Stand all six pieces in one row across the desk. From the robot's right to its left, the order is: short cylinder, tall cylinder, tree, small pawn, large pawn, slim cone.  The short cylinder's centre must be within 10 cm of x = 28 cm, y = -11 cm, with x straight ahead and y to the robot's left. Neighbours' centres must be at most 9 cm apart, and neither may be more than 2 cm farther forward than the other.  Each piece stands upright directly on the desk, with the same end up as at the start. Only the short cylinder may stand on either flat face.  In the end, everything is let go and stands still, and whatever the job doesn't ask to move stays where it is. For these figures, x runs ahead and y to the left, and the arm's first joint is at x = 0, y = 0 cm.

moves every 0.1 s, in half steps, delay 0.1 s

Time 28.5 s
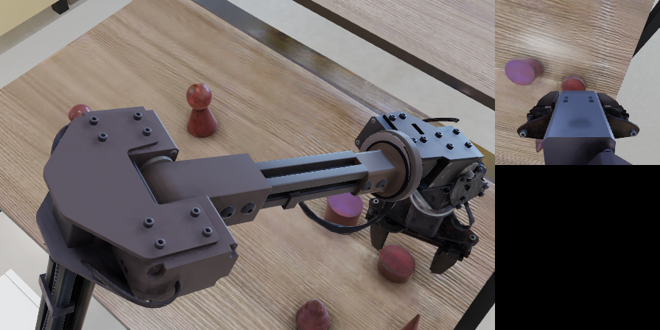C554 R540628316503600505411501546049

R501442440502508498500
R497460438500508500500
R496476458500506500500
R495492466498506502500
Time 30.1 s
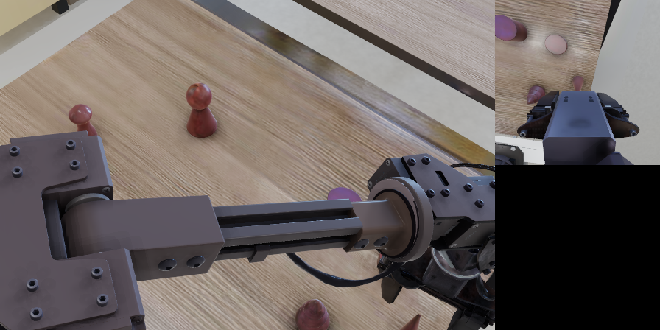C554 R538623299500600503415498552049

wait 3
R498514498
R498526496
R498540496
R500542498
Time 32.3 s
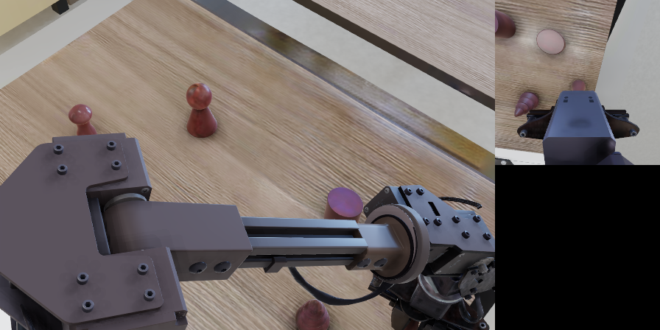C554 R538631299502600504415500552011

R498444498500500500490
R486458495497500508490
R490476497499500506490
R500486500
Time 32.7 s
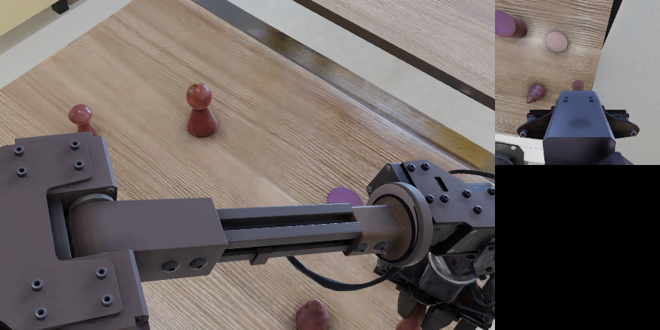C554 R537623299498600503415497552011

R504492500
R504492500
R502492500
R500492500
R502494500
R502496500
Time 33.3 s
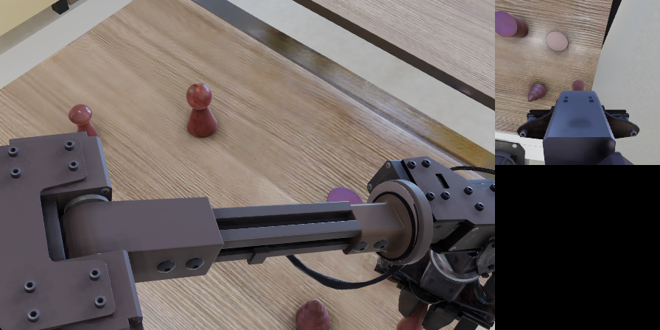C554 R537623299499600503415498552011

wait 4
R491498513500498500490
R482494526500496498490
R468490545502492496490
R459488562502490496490
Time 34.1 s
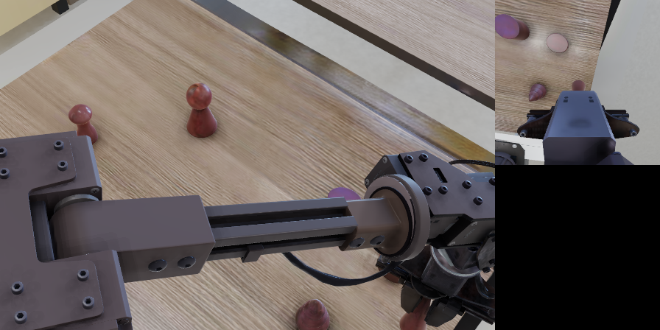C554 R536620301501600504414499551011

R455490564500488498490
R453490562502486498490
R451490562502488498490
R447492565500488500490
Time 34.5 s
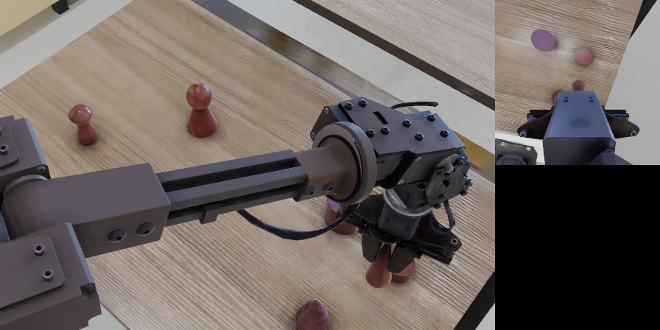C554 R527618313502600505411500545011

R462494549500490500490
R460494548500490500490
R454492552500490502490
R445492561500486502490
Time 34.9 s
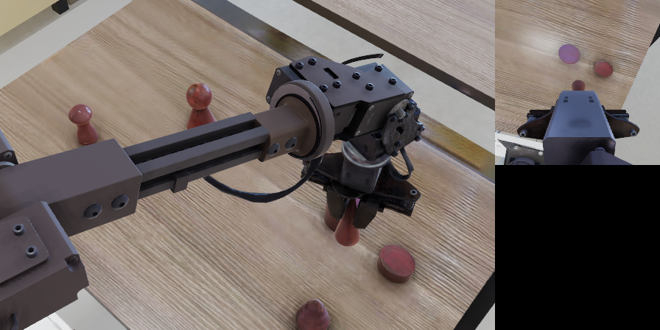C554 R520616322502600506408500540011

R458494548500490500490
R458492548500490500490
R455488554500490500490
R447488563500488500490
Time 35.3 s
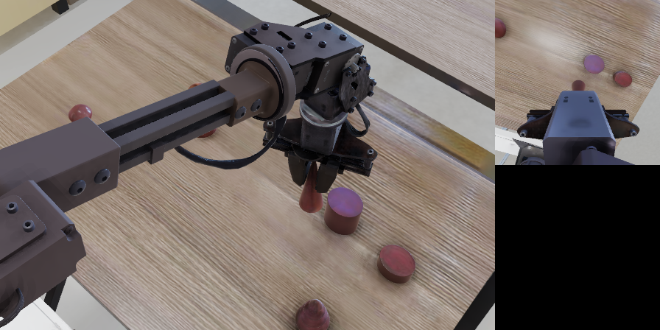C554 R512615331501600506406499535011

R460494548500490500490
R460494546500490500490
R454494552498490502490
R445494561498488502490
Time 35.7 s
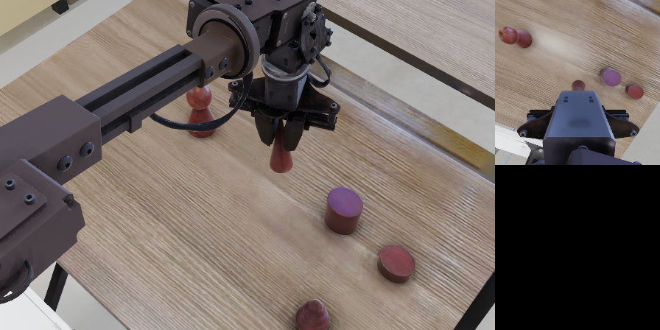C554 R505611341501600507404499529011

R456498548500490500490
R458498546500490500490
R454496550498490502490
R447494561498488502490
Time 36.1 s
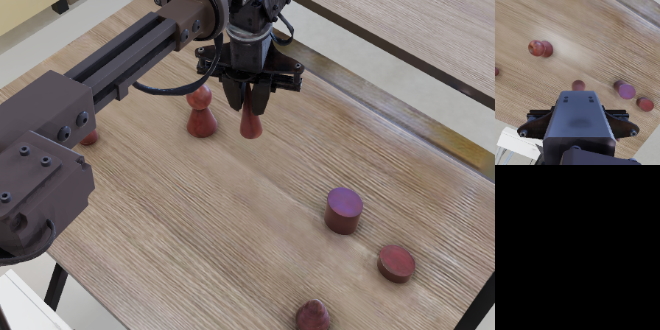C554 R497609350500600508403499523011

R456498546498490500490
R456502544496490500490
R450502550496490502490
R443502559496488502490
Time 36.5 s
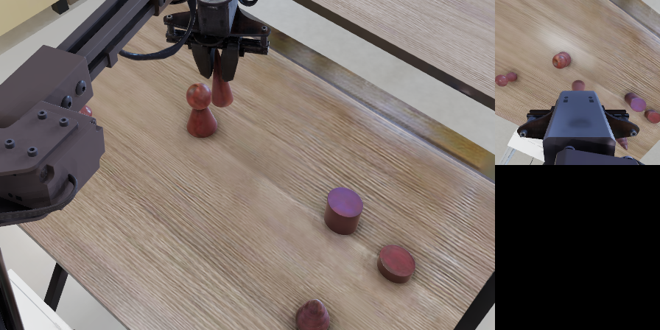C554 R489607359499600507401498517011

R455506542496492500490
R457512542496492500490
R452516548496490500490
R447518557496488500490
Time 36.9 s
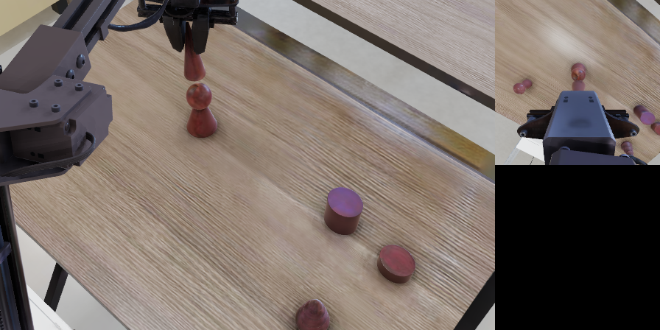C554 R481607368498600506401498511011

R457518540496492500490
R463534535498494500490
R463548537496494500490
R459556540496492500490
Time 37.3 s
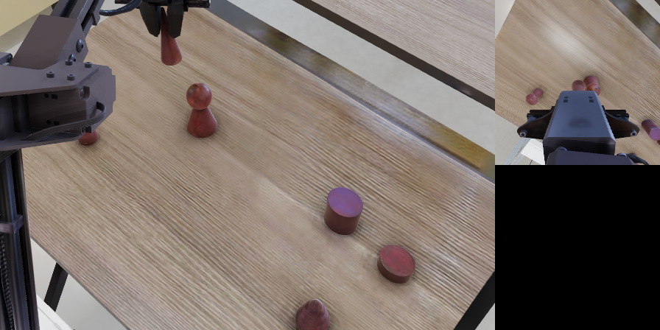C554 R475612376497600504400497506011

R468568525496494500490
R481570512
R490562503
R496556498
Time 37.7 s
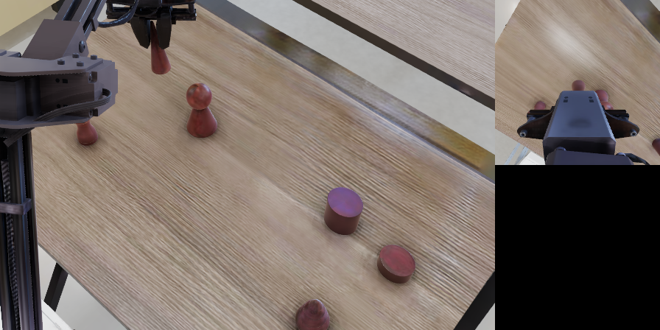C554 R471622380498600504400497503011

R494542497
R494534497
R494530499
R494532499
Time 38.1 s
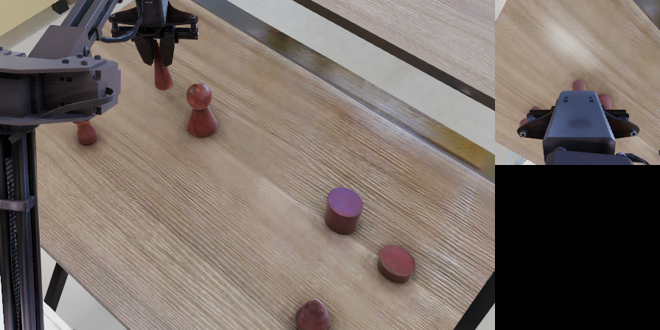C554 R471627380498600504400498503011

R494530497
R494526499
R494526499
R494524497
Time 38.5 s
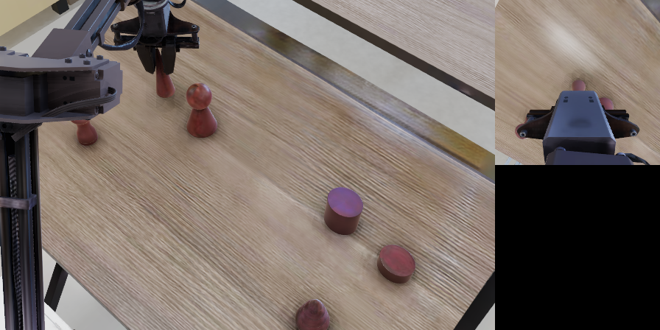C554 R472631380498600504400498503011

R494518497
R494516497
R494514499
R494512499
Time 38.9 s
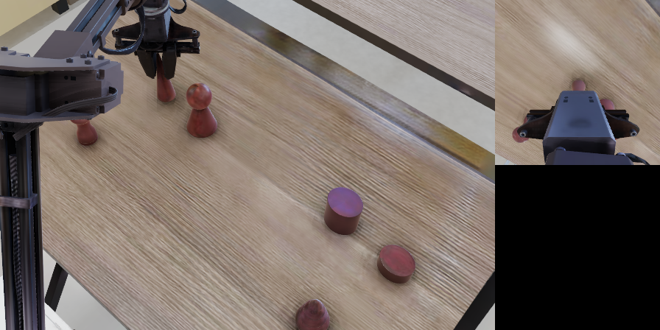C554 R472632380498600504400498503011

R494512499498500500540
R494510497498500500540
R494510497496500500531
R494508499498500500512
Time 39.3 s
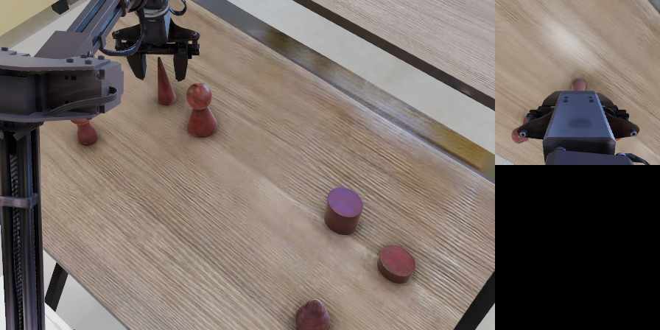C554 R471633380498600503400497503048

R496504500
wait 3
R501486506504500500500
R499470512508500499500
R501440516510500499500
R502416518512500499500
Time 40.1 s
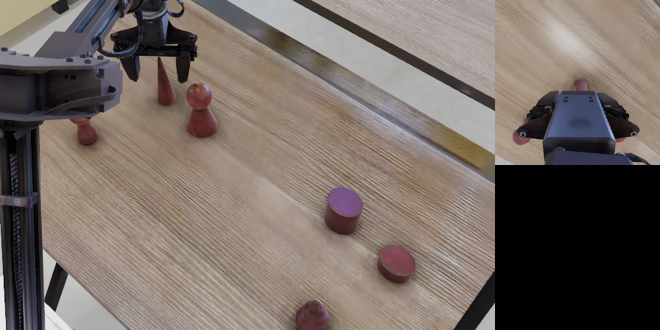C554 R471631381498600503400497503050

R482422496508500499500
R461442469
R466464473500498500500
R459484469498496500500
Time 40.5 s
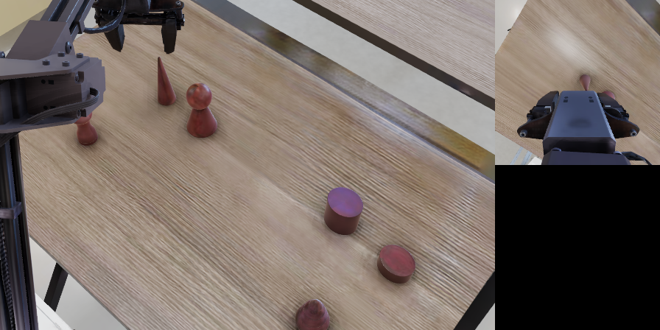C554 R465619379498600508400497503050

R452496458
R446498451498500500500
R455494464
R461502469
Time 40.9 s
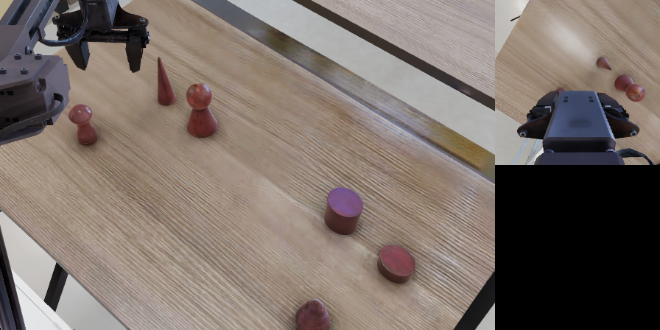C554 R456620370497600503400497503050

R465510471500500500500
R467512471
R472508478
R481506484
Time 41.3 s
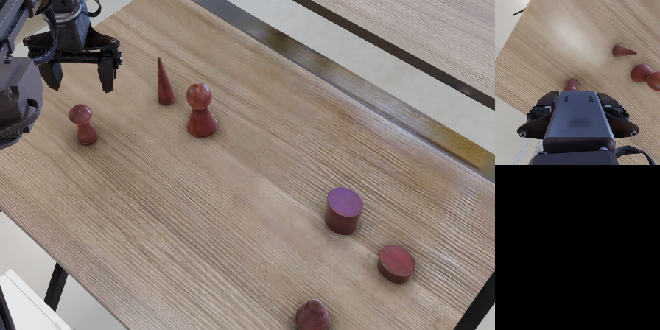C554 R450623365497600502400497504050

R489508491500498500500
R495512494
R500510498
R500512496
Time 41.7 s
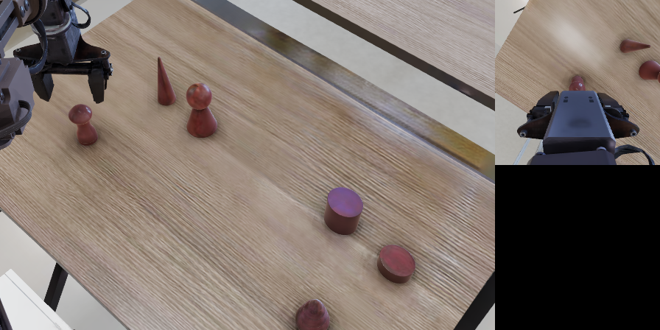C554 R449625363497600502400497503050

R500512498500500500500
R500514496
R500512498498500500500
R502508498
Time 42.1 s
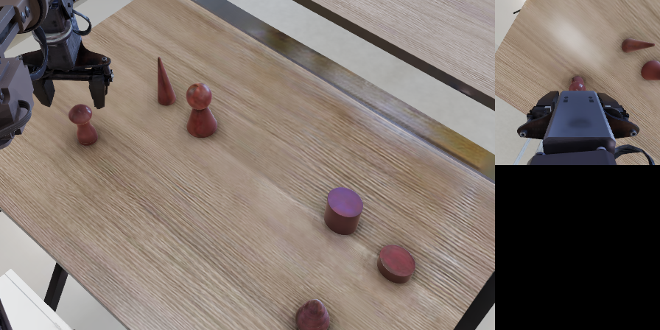C554 R449627363497600502400497503050

hold
hold
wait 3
R500510500
R498518500
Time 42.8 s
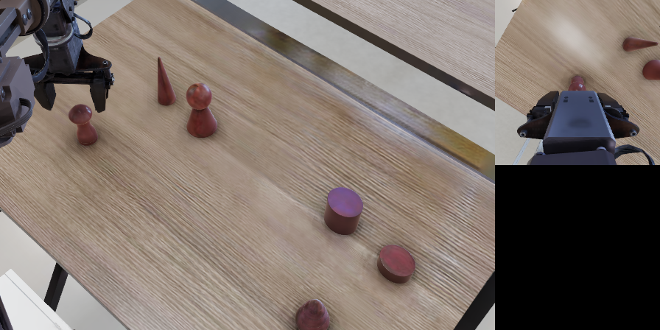C554 R449628363497600502400497503050

R498528498
R500532498
R498528496
R500520498
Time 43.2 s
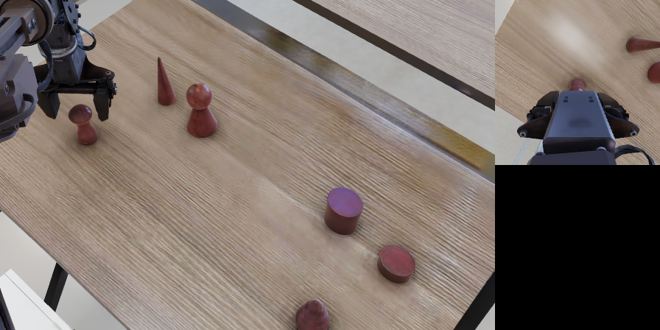C554 R449633363497600502400497503050

R498514498
R500508498
R500504498500500500460
R500502498500500500460
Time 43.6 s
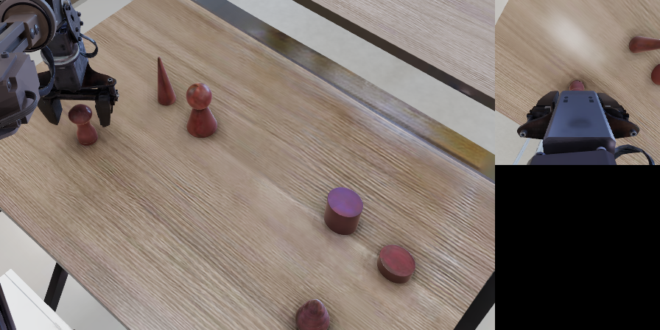C554 R449635363497600502400497503037

R500502500500500500463
R500502500500500500474
R500502498500500500474
R500502500500500500474
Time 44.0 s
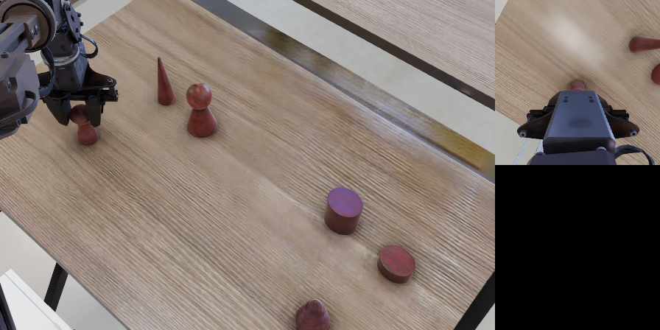C554 R449635363497600502400497503027

R499486508506500499490
R497470514510500501490
R495448514510500501490
R499436512508500501490
R498440500500500500490
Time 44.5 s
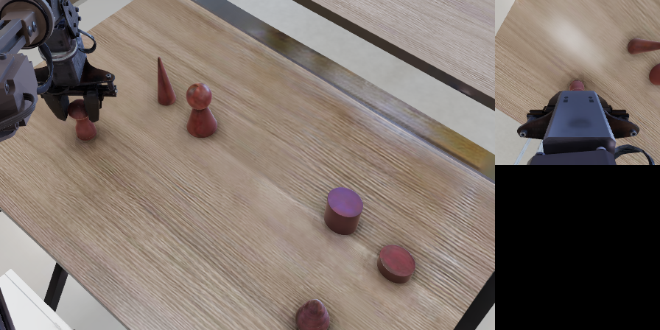C554 R448630364497600505400497503027

R501454488492500499490
R501474490
R500484500
R500490504
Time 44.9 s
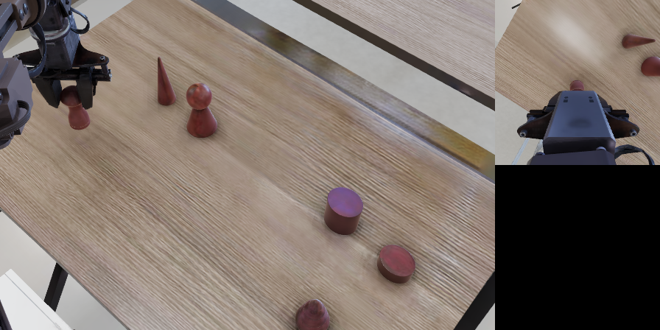C554 R448626362497600500400497503027

R498490504
R500490504
R498488502
R500494502
R500496502
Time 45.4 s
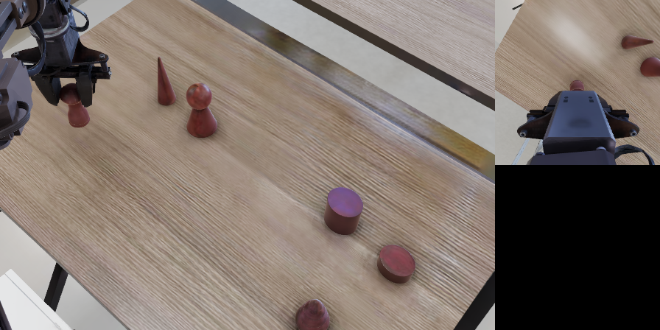C554 R448625362497600501400497503027

R500496500
hold
hold
hold
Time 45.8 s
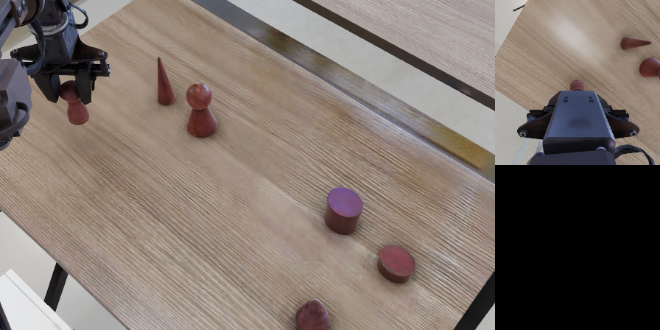C554 R448624363497600501400497503027

hold
R503486506504500500490
R509474511508500501490
R533464509508500501490
R556462501506500499490
R558468499
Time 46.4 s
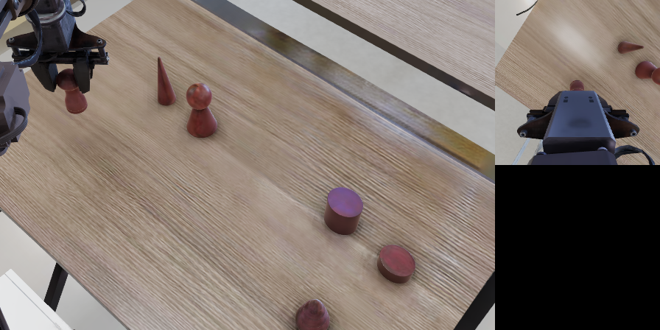C554 R451619363497600505400497501027

R570476496
R576484491
R581484487
R559490491500504498490
